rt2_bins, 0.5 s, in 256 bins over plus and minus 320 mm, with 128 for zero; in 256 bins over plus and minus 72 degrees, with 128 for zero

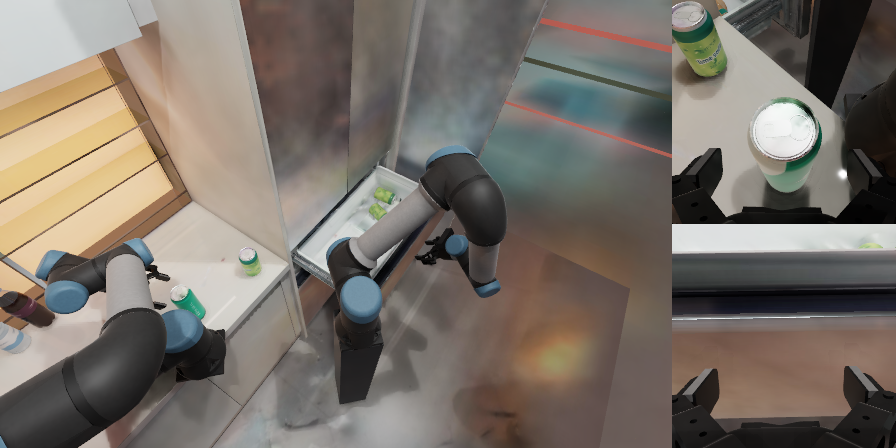R 313 -606 220, 56 52 -64, 68 -73 0, 85. L 156 322 474, 1 -65 -76, -100 0 -1, 85. Camera -386 -110 1381, 61 -11 -78, -18 -98 0

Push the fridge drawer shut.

0 133 133 121 128 128 128 0 128 128 128 128 128 128 0
